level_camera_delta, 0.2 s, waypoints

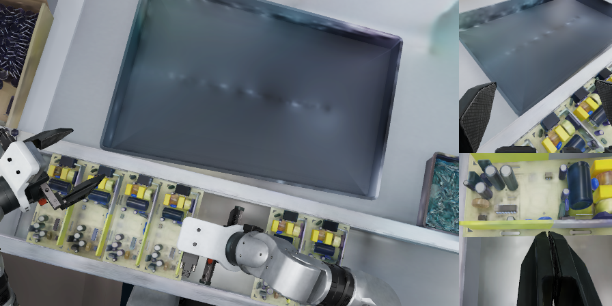R -55 788 8, -63 76 16, 26 1 97, 0. L -215 692 127, 73 42 53, 61 -5 -79, 82. Camera 851, 0 98 18, 100 0 0

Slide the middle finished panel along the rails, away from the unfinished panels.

R501490495500498502500 L528503492496522507500
